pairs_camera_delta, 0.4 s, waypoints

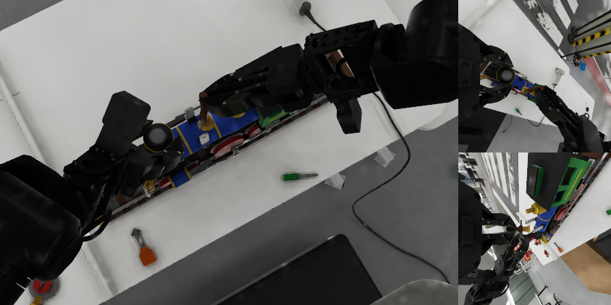R -28 -82 884, -84 18 52, -19 80 -57, 12. L -111 -28 925, 29 -32 90, 86 49 -11, 49. Camera 1101, 0 -21 -98

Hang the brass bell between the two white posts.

R: position x=-2 y=+0 z=+1 rotation rx=+14.2 ry=-5.6 rz=-7.3 grip=-12 | L: position x=+0 y=+0 z=+0 grip=-43
